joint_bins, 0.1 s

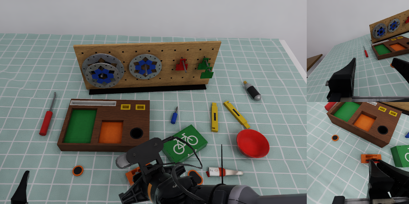R joints 69 102 -52 -63 25 93, 221 40 46, 52 31 -80, 50 -87 -1, 16. L joints -7 -1 1 22 19 -4, 177 314 151, 96 7 -25, -2 -95 -32, 100. Camera 34 32 551, 63 -2 -78, 0 -100 3

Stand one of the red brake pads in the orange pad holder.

128 128 128 128 128 128 0 128 128 128 128 128 128 255
